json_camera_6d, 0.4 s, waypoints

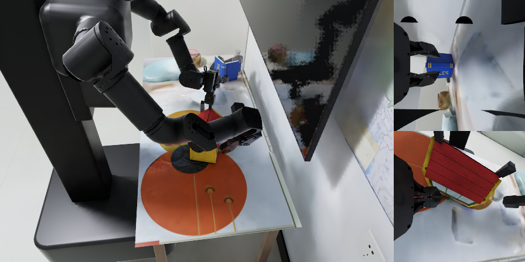R 116 84 1308, -37 41 83, 92 2 39, 0. L 128 -296 1622, 35 -31 88, -93 -26 27, 47. Camera 1032, 0 -70 -71
{"right": {"position": [0.116, 0.084, 1.308], "rotation": [-0.147, -0.910, 0.387, 0.918, 0.020, 0.395], "gripper": 0.000}, "left": {"position": [0.128, -0.296, 1.622], "rotation": [-0.148, 0.913, 0.380, -0.926, -0.263, 0.270], "gripper": 0.047}}

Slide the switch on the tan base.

{"right": {"position": [0.112, 0.087, 1.320], "rotation": [0.092, -0.849, 0.521, 0.919, 0.273, 0.284], "gripper": 0.000}, "left": {"position": [0.128, -0.296, 1.622], "rotation": [-0.148, 0.913, 0.380, -0.926, -0.263, 0.269], "gripper": 0.048}}
